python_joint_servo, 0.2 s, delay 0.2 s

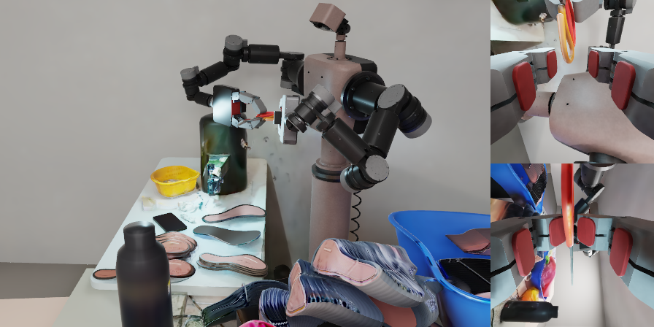R joints 4 78 -28 -40 24 -88 -16, 291 -2 433, -37 93 0, 0 0 100, 11. L joints -133 -62 111 -104 -119 87 -40, 249 80 448, -33 -92 -21, -15 -17 97, 51. Camera 945 1617 889, -32 -88 -34, -94 34 0
right.servo_j([0.063, 1.365, -0.485, -0.692, 0.417, -1.530, -0.272])
right.gripper.move(0.011)
left.servo_j([-2.327, -1.091, 1.943, -1.813, -2.085, 1.520, -0.695])
left.gripper.move(0.051)

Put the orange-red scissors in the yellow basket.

right.servo_j([0.063, 1.365, -0.482, -0.691, 0.419, -1.530, -0.272])
left.gripper.move(0.052)
